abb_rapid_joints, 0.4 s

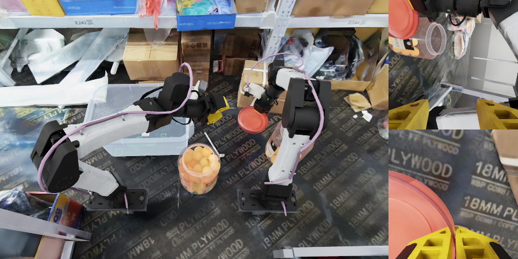R joints -6 113 77 -47 -9 -59, 383 -283 198, 13 14 -98, 81 -59 2, 1. L joints -48 79 56 -3 27 -77, 221 -94 413, 20 -90 -38, 7 -37 93, 43. Camera -197 -12 1011, 50 1 -86, 1 -100 0
T_ROB_R: MoveAbsJ [-5.7,112.7,76.7,-47.4,-8.6,-59.2], vmax, fine, tool0;
T_ROB_R: g_MoveTo 1.5;
T_ROB_L: MoveAbsJ [-48.3,78.7,56.4,-2.8,27.0,-77.5], vmax, fine, tool0;
T_ROB_L: g_MoveTo 42.7;

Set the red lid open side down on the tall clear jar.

T_ROB_R: MoveAbsJ [-8.3,106.4,85.3,-63.0,-8.4,-57.8], vmax, fine, tool0;
T_ROB_R: g_MoveTo 0.0;
T_ROB_L: MoveAbsJ [-57.9,87.8,49.9,22.0,13.9,-85.5], vmax, fine, tool0;
T_ROB_L: g_MoveTo 42.6;
